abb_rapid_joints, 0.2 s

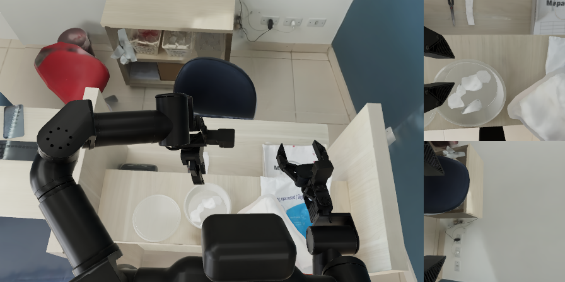R joints 21 -7 -4 -137 -9 34 8, 480 -214 403, 96 17 -24, 17 -99 -3, 103. L joints -113 35 -116 -112 68 55 -44, 349 88 373, -27 -18 -95, -96 4 27, 35. Camera -2 58 1432, 41 0 -91, 5 -100 2
T_ROB_R: MoveAbsJ [20.5,-7.5,-3.6,-137.4,-8.9,34.5,7.6], vmax, fine, tool0;
T_ROB_R: g_MoveTo 103.0;
T_ROB_L: MoveAbsJ [-113.0,35.1,-116.4,-111.9,67.7,55.4,-44.0], vmax, fine, tool0;
T_ROB_L: g_MoveTo 35.1;

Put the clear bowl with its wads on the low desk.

T_ROB_L: MoveAbsJ [-109.5,30.7,-114.9,-112.3,68.0,55.6,-36.3], vmax, fine, tool0;
T_ROB_L: g_MoveTo 37.2;
